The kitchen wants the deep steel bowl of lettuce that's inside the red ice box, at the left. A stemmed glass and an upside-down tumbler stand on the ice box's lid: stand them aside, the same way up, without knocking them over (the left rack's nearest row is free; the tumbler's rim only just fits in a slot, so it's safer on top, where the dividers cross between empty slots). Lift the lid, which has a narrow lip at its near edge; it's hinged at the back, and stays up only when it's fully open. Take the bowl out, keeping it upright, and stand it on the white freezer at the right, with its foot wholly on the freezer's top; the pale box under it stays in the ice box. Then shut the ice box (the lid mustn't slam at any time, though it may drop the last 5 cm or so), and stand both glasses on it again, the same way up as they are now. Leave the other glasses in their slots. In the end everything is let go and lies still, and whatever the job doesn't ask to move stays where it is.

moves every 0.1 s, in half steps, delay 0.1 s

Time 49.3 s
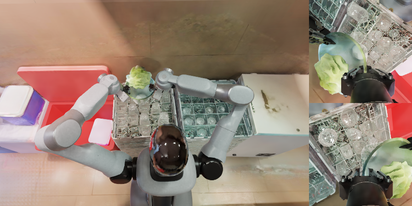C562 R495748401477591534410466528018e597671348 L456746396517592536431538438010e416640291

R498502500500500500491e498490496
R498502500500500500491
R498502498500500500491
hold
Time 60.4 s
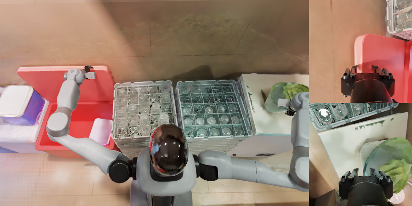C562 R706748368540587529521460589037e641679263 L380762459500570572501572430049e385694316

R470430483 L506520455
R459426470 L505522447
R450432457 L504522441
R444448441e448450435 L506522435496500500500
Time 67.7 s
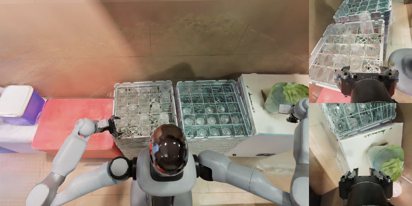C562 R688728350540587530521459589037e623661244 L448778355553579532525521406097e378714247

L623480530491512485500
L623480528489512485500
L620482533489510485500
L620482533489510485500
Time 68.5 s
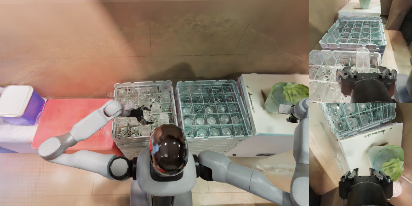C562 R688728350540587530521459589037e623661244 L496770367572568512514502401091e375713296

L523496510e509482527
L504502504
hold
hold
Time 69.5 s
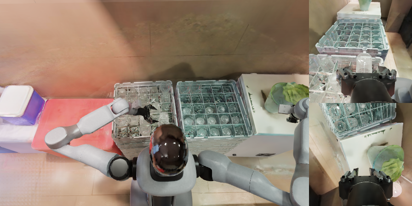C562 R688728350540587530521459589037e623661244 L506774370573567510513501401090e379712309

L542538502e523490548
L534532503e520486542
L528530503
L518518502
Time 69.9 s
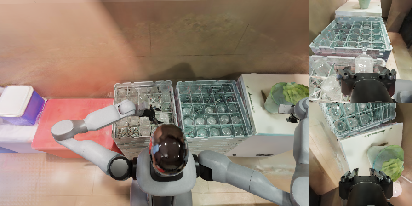C562 R688728350540587530521459589037e623661244 L515781371573567510513500401090e383712318

L510510499
L504504502500500500460
L502502500500500500460e505482506
L500502500500500500460e502482504
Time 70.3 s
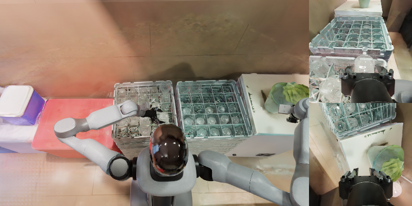C562 R688728350540587530521459589037e623661244 L517783371573567510513500401072e385712320

L500502500500500500460
L502502500498500500460
L502502500498500500460
hold
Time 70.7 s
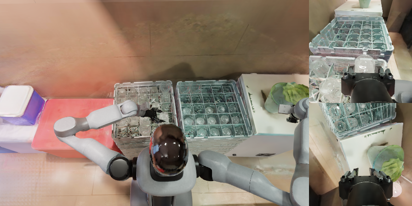C562 R688728350540587530521459589037e623661244 L517783371574567510513500401065e385710321

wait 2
L500482498
L500462498
L491422509
L482394518
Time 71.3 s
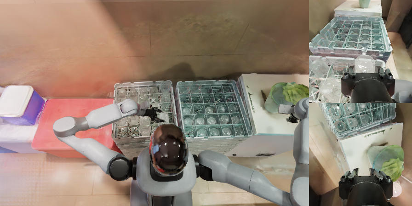C562 R688728350540587530521459589037e623661244 L516779371573568508513498401065e384708319

L448394527506494497490e477450444
L418406528504492498490e468458423
L390442525502486498490
L375472520502482500490
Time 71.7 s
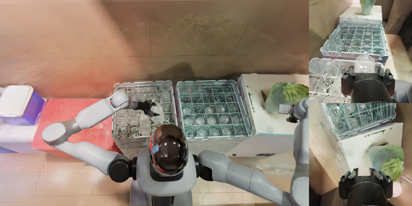C562 R688728350540587530521459589037e623661244 L503760374573567511516499401065e380702307

L367488515502482500490
L371486514504482498490
L367488517502480498490
L367488515502482498490
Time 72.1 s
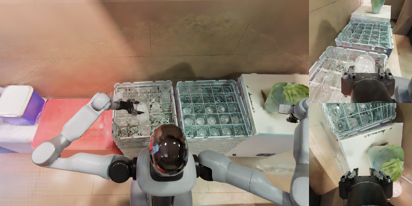C562 R688728350540587530521459589037e623661244 L476758376571568520528499404065e374708286

L367488515502482500490
L367488515502480500490
L367486517504480498490
L363486517504482498490
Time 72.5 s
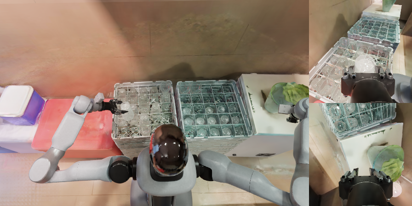C562 R688728350540587530521459589037e623661244 L449757378568568528540499408065e373715271

L363488515504480500490
L363488515504480500490
L364504507502478500490
L364518503502476500490
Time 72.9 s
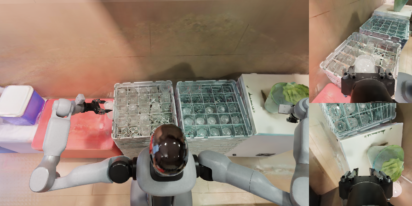C562 R688728350540587530521459589037e623661244 L422757380563568537551499414065e374719262

L376544488502476500490
L387562479502474500490
L410588466500474498490
L430600461502474500490
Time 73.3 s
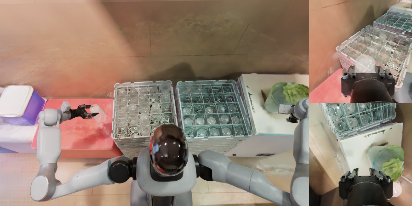C562 R688728350540587530521459589037e623661244 L398768377556567548566500425065e377723253

L455612452500476500490
L471614451500478500490
L483616449500480498490
L483616449502480498490e531530449
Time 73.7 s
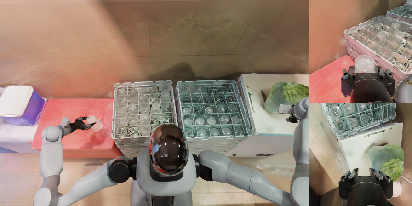C562 R688728350540587530521459589037e623661244 L387792367546568558578500438065e382728240

L485616453502482500490e528530459
L486618457502482500490
L490612475500488498490
L495608486
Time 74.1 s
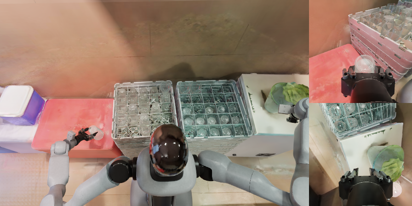C562 R688728350540587530521459589037e623661244 L384817358538567563586500448065e386733233

L496576500
L496554500
L497522506
L499502506
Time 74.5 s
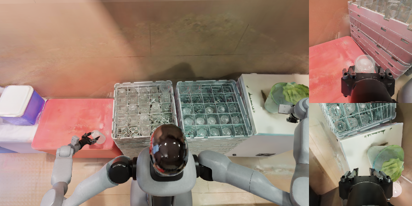C562 R688728350540587530521459589037e623661244 L384832356538568563586499449065e385735237

L499494508
L501492508
L500496504
L500496504
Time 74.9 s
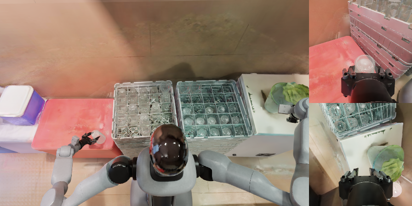C562 R688728350540587530521459589037e623661244 L384833357538568563586499449065e385736237

L500496504
L500496504
L500496504
L500496504
L500496502
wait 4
L500508500
L500514500
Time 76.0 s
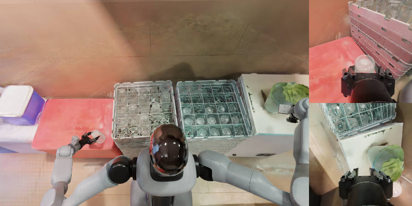C562 R688728350540587530521459589037e623661244 L384832357538567564586499449065e385736237

L498520500
L496520502
L496518502
L496518502
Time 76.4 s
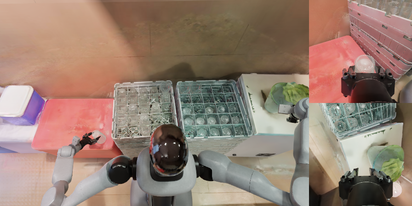C562 R688728350540587530521459589037e623661244 L384836357538567564586499449065e384737239

L498512500500498502526
L498506500500498502525
L500502498500500500523
L497506494498500500507
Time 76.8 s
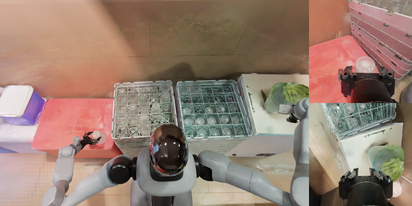C562 R688728350540587530521459589037e623661244 L384837358537567564586500450086e384737239

L497506494
L497506494
L498506496
L499506494
L499506494
L499506494
L498506496
L498506496
L498506496
L498506496
L498504496
L498504498
L498504498
L498504496
L498504496
L498504496
L498504496
L498504496
L498504498
hold
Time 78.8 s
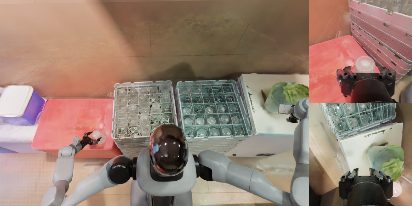C562 R688728350540587530521459589037e623661244 L383837358537567564586500450089e384737239

hold
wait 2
L493488487
L485474473
L474448460500502500500
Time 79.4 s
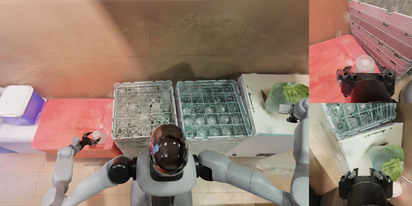C562 R688728350540587530521459589037e623661244 L382836356537568564586500450089e385736238

L469426453
L481412512498510498500
L503410570496520496500
L513404609496526498506
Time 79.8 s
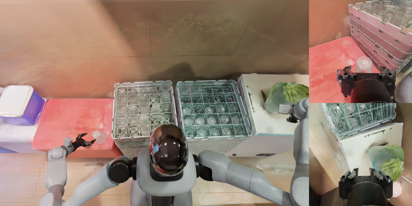C562 R688728350540587530521459589037e623661244 L378822353542568560583497445089e384731236

L512416603494524497506
L522416600494526499507
L527420594492528501500
L557424575492530501505
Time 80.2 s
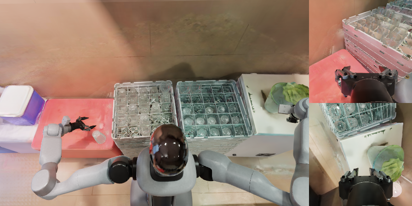C562 R688728350540587530521459589037e623661244 L383803375554570547571492430096e375721259

L580428559494530503500
L609444526496528502500
L627454504498528504500
L636470477499526506500
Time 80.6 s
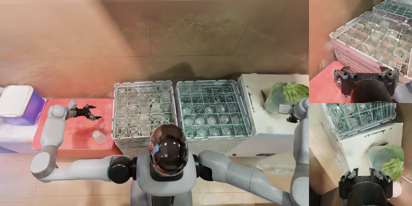C562 R688728350540587530521459589037e623661244 L401790384560573532556491417099e373713274

L640474468501524506500
L641480458502522504500
L638484455503522506500
L638486451502520504500
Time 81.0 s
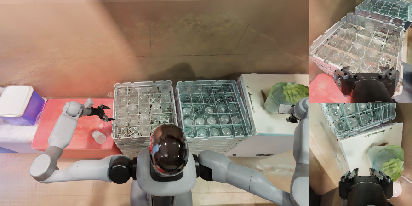C562 R688728350540587530521459589037e623661244 L427786378561576523543493410099e373714273

L638488447502520504500
L633496439502516504500
L630502433504512504500
L620510428506508501500
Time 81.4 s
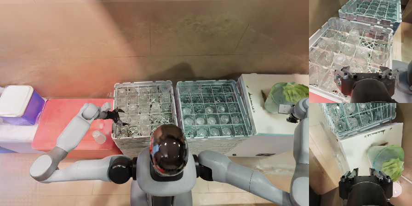C562 R688728350540587530521459589037e623661244 L453785369560578518534496406099e373714273

L609514425504506500500
L581510442
L558506456502504500500
L528504479
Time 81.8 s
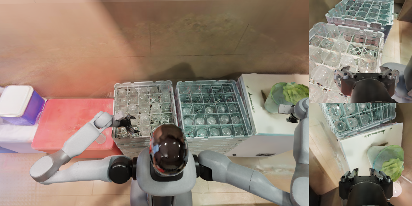C562 R688728350540587530521459589037e623661244 L472787357559578519531500405099e373714272

L513500487
hold
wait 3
L508510499500492498500
L514520499500484500500
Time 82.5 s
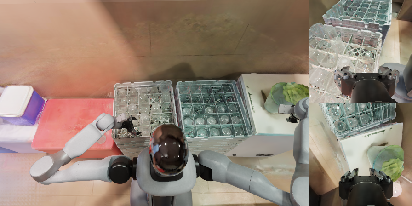C562 R688728350540587530521459589037e623661244 L474787356559578520532500405099e373714272

L524536494498476500500
L530544495498470498500
L529552493498476500500
L528552495500484500500
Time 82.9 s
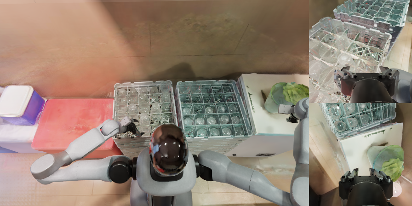C562 R688728350540587530521459589037e623661244 L478795357554578532550500413099e373713274

L520546498498492500500
L514542501498494500500
L507526505
L504516498
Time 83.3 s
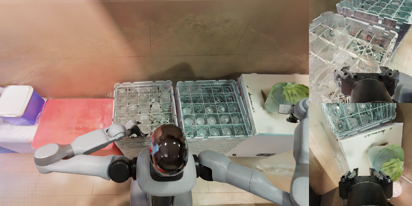C562 R688728350540587530521459589037e623661244 L482803357552578535556500417099e373709285

L500506502500500500460
L500504500500500500460
L500502500500500500460
L500502500500502500460e501490508
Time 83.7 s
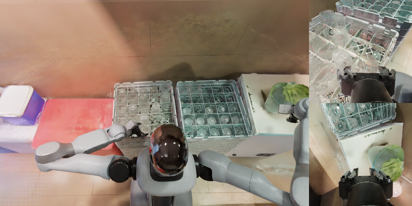C562 R688728350540587530521459589037e623661244 L482805357552578535556500417088e373708287

L500502500500502500460e501490508
L500502500498500500460
hold
hold
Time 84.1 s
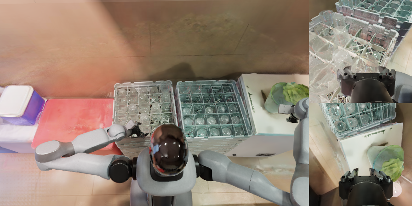C562 R688728350540587530521459589037e623661244 L482805357552578535556500417088e374707287

hold
hold
L500484498500502500490
L500468500500506500490
L505448506502508498490
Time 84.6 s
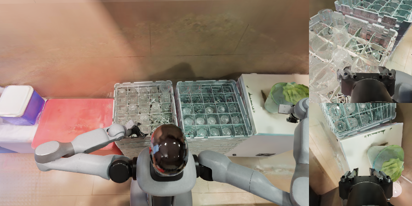C562 R688728350540587530521459589037e623661244 L482803357552579533554499416088e373707286

L503442508504508500490
L503440508504512500490
L503438506502516498490
L499436510504522500490
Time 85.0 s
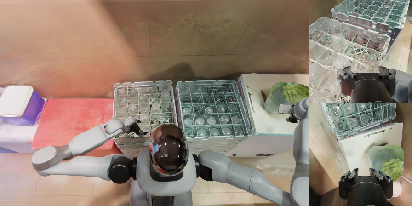C562 R688728350540587530521459589037e623661244 L483793356555578528547499412088e373708281

L497434510504526500490
L499432510502526500490
L497432510502526500490e506462518
L497422510504532500490
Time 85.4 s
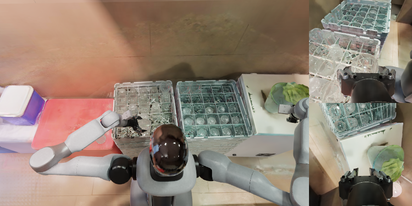C562 R688728350540587530521459589037e623661244 L483779356560578517529498404088e373706282

L495416509504536500490
L466416527504526502490
L438424544504514502490
L410450563502494500490
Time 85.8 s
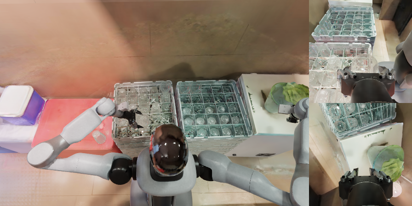C562 R688728350540587530521459589037e623661244 L479763357562578503506499400088e375698285

L388472573502480500490e493520469
L378482572502476498490
L380480570502476498490
L380480572502476498490
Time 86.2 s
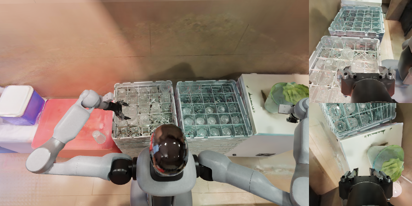C562 R688728350540587530521459589037e623661244 L457758370561578510517499401088e374701280

L380480572502476500490
L376486570502476500490
L376488566502476500490
L373504560500474500490
